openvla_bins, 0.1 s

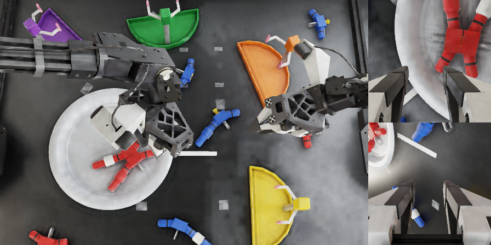R 144 12 736, -69 31 66, 71 13 69, 28. L -64 52 746, -12 66 75, -71 -58 40, 34. Camera 802, 0 -28 -96

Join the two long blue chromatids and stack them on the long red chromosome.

128 128 128 128 128 128 110 128 131 126 124 126 114 134
